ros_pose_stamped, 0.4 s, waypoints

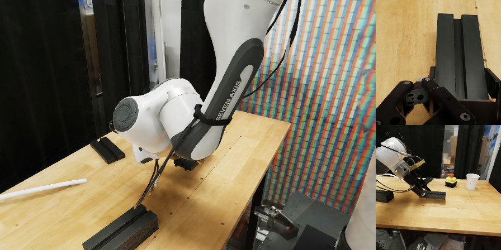R 480 -46 48, 8 -70 -71, -99 -12 0, 64. Camera 66 455 508, 57 -67 -47, -76 -65 0
pose: {position: {x: 0.4801, y: -0.0463, z: 0.0484}, orientation: {x: 0.693, y: -0.612, z: 0.284, w: 0.253}}
gripper: {position: 0.0643}

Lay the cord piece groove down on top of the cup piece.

pose: {position: {x: 0.4794, y: -0.0408, z: 0.0703}, orientation: {x: 0.720, y: -0.651, z: 0.183, w: 0.156}}
gripper: {position: 0.0443}
